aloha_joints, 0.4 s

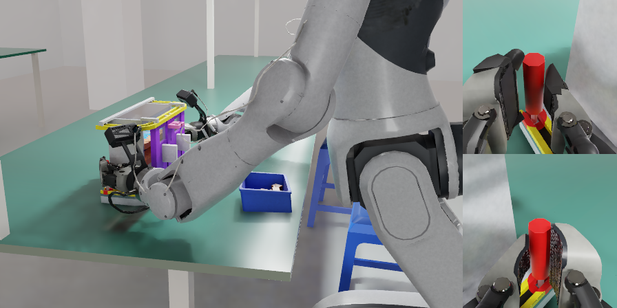R joints -54 -65 34 -40 -61 -22 -43, 538 -133 84, 74 68 0, 68 -74 0, 14. L joints 64 -71 -47 -46 63 -10 40, 530 156 82, 88 -48 0, -48 -87 1, 14. Camera -28 1159 452, 25 -92 -29, -97 -26 0
[1.109, -1.244, -0.813, -0.800, 1.097, -0.166, 0.703, 0.12, -0.934, -1.141, 0.600, -0.697, -1.061, -0.390, -0.758, 0.12]

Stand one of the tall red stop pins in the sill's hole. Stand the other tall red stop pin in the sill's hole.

[1.084, -1.277, -0.802, -0.716, 1.109, -0.181, 0.748, 0.00, -0.912, -1.186, 0.585, -0.597, -1.081, -0.406, -0.811, 0.00]
